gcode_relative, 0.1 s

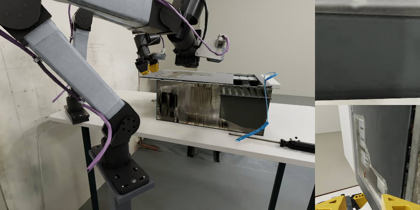R 314 -161 260, 80 48 -36, -31 -19 -93, 25. L 356 165 166, 15 -33 -93, -83 -55 6, 88. Camera -134 -599 289, 54 78 -30, 82 -57 0

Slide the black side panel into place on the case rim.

T1 G91 G1 X0.0 Y0.0 Z0.0 A0.0 B0.0 C0.0 S25.6
T2 G91 G1 X1.8 Y-4.0 Z-0.2 A-0.1 B-0.1 C0.0 S89.4
